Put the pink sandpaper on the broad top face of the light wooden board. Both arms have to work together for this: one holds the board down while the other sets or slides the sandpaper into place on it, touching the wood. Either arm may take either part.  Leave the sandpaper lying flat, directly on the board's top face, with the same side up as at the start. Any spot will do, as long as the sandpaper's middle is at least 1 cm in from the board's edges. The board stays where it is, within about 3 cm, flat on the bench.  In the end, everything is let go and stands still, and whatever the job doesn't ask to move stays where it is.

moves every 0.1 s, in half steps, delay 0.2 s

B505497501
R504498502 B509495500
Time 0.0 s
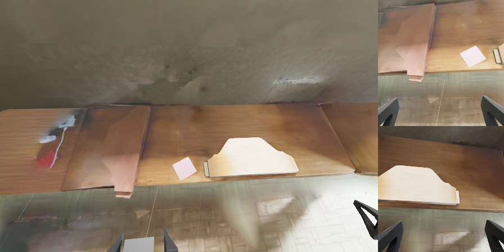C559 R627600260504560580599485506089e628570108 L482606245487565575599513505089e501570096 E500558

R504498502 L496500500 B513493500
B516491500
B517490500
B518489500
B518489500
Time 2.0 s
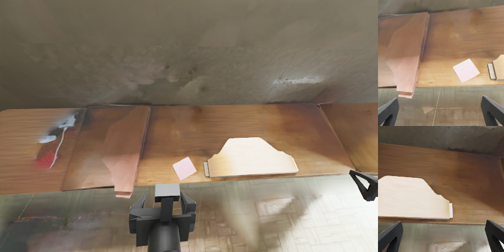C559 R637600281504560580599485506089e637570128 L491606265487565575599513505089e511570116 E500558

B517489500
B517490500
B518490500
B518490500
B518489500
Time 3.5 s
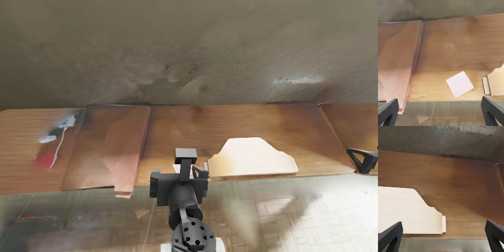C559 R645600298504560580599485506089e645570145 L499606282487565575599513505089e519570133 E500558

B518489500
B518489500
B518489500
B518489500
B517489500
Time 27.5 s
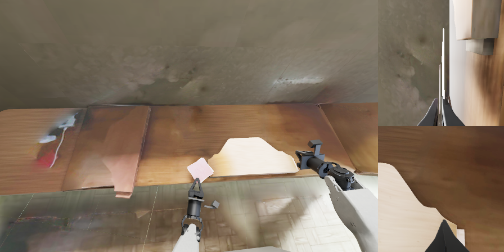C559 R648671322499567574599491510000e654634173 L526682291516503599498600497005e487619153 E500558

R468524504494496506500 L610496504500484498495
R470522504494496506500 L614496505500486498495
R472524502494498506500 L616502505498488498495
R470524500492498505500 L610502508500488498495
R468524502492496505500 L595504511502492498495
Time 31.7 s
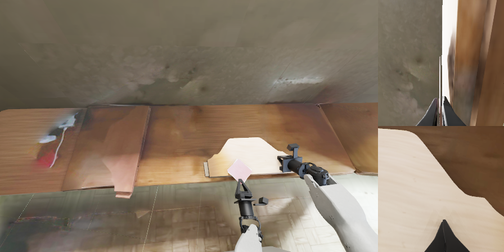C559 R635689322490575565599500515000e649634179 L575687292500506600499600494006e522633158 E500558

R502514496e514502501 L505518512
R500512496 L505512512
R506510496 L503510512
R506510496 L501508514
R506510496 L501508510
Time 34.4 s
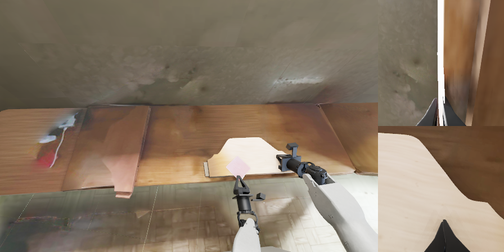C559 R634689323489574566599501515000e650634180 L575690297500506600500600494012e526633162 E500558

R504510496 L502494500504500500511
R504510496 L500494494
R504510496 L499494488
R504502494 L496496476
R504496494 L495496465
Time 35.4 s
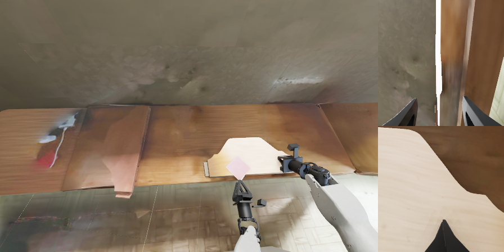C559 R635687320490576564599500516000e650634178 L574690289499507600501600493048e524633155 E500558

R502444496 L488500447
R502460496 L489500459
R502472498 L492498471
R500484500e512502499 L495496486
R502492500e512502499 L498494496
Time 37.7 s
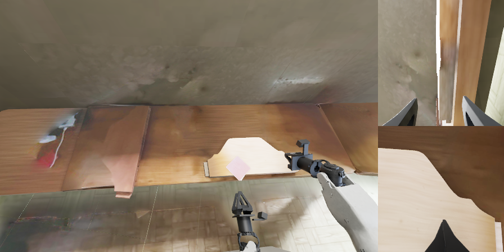C559 R635674319490576565599500515000e653634176 L572690277499506600500600494048e519631146 E500558

hold
hold
hold
hold
hold
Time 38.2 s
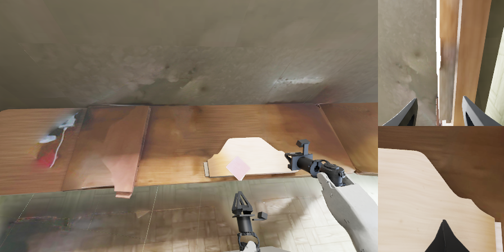C559 R635674319490576565599500515000e653634176 L572690277499506600500600494048e519631146 E500558

done
